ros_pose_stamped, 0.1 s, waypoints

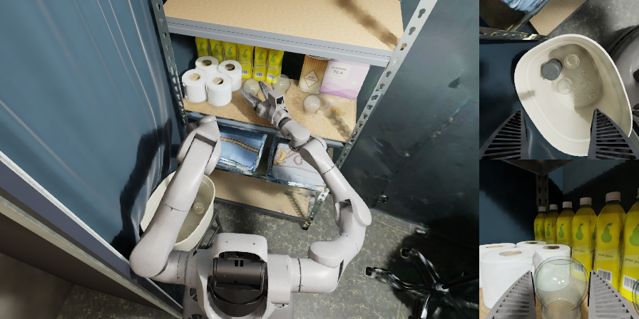R 762 -2 703, 83 56 -4, 56 -83 0, 85. L 482 275 393, -8 29 -95, -74 -66 -14, 105. Camera -182 -8 1538, 56 3 -83, 6 -100 1
right_pose: {position: {x: 0.7615, y: -0.0018, z: 0.7030}, orientation: {x: -0.690, y: -0.212, z: -0.662, w: 0.202}}
right_gripper: {position: 0.0846}
left_pose: {position: {x: 0.4819, y: 0.2754, z: 0.3932}, orientation: {x: -0.907, y: 0.394, z: 0.093, w: 0.118}}
left_gripper: {position: 0.1049}

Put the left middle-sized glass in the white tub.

right_pose: {position: {x: 0.7519, y: -0.0074, z: 0.7030}, orientation: {x: -0.688, y: -0.211, z: -0.665, w: 0.203}}
right_gripper: {position: 0.0795}
left_pose: {position: {x: 0.4829, y: 0.2761, z: 0.3949}, orientation: {x: -0.907, y: 0.392, z: 0.093, w: 0.118}}
left_gripper: {position: 0.1060}
